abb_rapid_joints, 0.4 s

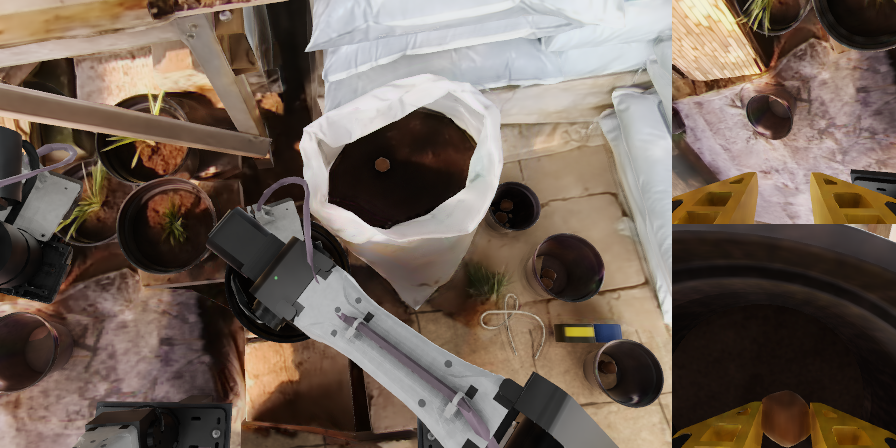R joints 53 107 78 -51 8 32, 247 43 230, 21 7 -98, 34 -94 1, 22. L joints 5 79 84 -88 -23 21, 230 334 390, 7 40 -92, -25 -88 -40, 25. Camera 166 -21 881, 22 1 -97, 1 -100 -1
T_ROB_R: MoveAbsJ [53.1,106.9,78.2,-51.2,7.9,32.3], vmax, fine, tool0;
T_ROB_R: g_MoveTo 21.8;
T_ROB_L: MoveAbsJ [4.5,79.4,83.8,-88.4,-22.5,20.9], vmax, fine, tool0;
T_ROB_L: g_MoveTo 25.4;

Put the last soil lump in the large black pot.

T_ROB_R: MoveAbsJ [53.3,105.0,92.4,-62.2,8.0,32.4], vmax, fine, tool0;
T_ROB_R: g_MoveTo 43.2;
T_ROB_L: g_MoveTo 26.1;
